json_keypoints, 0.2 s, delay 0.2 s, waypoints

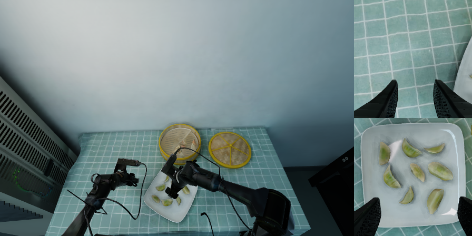R 207 21 177, 19 26 -95, 83 -55 2, 79. L 264 248 136, 45 -8 -89, -19 -98 -1, 36. Camera -80 -1 950, 66 0 -75, -3 -100 -3
{"right": {"points": [183.9, -10.1, 290.3, 165.9, 48.2, 175.7, 248.4, -6.4, 177.7]}, "left": {"points": [210.6, 257.4, 243.1, 259.1, 220.4, 136.1, 269.5, 275.2, 136.4]}}

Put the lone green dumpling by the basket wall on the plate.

{"right": {"points": [182.9, -12.6, 295.2, 161.4, 46.1, 181.2, 245.8, -7.3, 181.6]}, "left": {"points": [209.6, 257.6, 243.2, 258.9, 220.0, 136.7, 269.3, 275.1, 136.8]}}
